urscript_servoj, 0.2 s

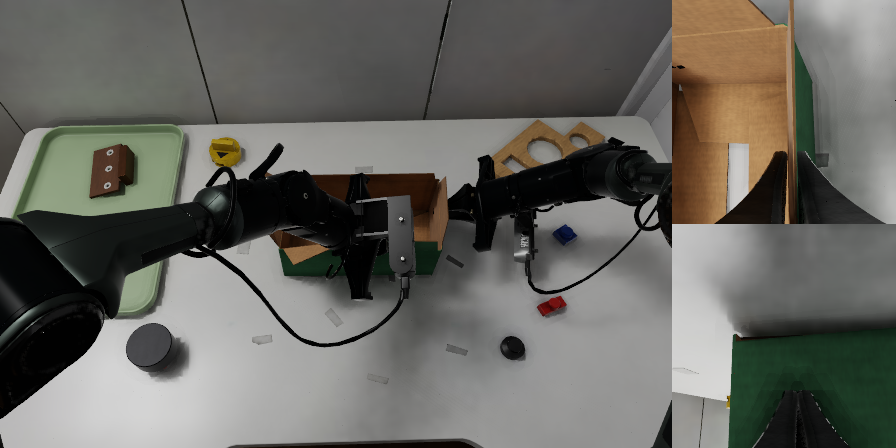R joints -7 130 -76 64 57 50, 424 -182 46, 17 75 -64, -98 22 -1, 0. L joints -42 117 -78 -42 26 88, 329 -83 107, 20 -59 -78, -97 2 -26, 3. Camera -1 -2 698, 53 -1 -85, -2 -100 0
servoj([-0.1278, 2.2748, -1.3218, 1.1159, 0.9980, 0.8794]) # right
rq_move(255) # right
servoj([-0.7314, 2.0498, -1.3539, -0.7321, 0.4462, 1.5332]) # left
rq_move(248) # left

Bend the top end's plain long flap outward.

servoj([-0.1268, 2.2744, -1.3203, 1.1148, 1.0002, 0.8810]) # right
rq_move(254) # right
servoj([-0.7595, 2.0949, -1.3866, -0.7008, 0.4693, 1.5030]) # left
rq_move(255) # left
